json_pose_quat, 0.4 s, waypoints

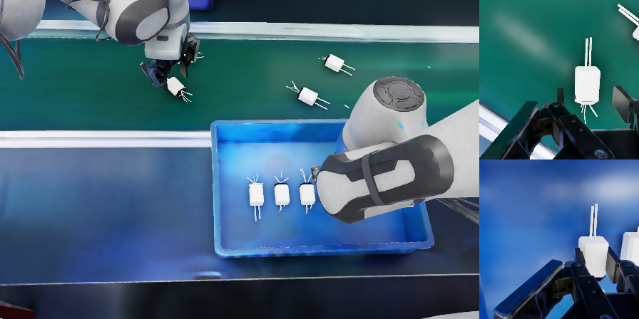R 339 -249 42, 0 0 -100, -2 100 0, 27. L 617 94 43, 0 1 -100, 66 -75 0, 56. Camera 0 7 857, 45 -6 -89, -3 -100 5
{"right": {"position": [0.339, -0.249, 0.042], "rotation": [0.000, 0.011, -1.000, 0.002], "gripper": 0.027}, "left": {"position": [0.617, 0.094, 0.043], "rotation": [0.002, -0.936, -0.352, -0.002], "gripper": 0.056}}

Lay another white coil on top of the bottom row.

{"right": {"position": [0.342, -0.248, 0.029], "rotation": [0.002, 0.009, -1.000, 0.001], "gripper": 0.000}, "left": {"position": [0.621, 0.094, 0.016], "rotation": [0.001, -0.935, -0.353, 0.000], "gripper": 0.055}}
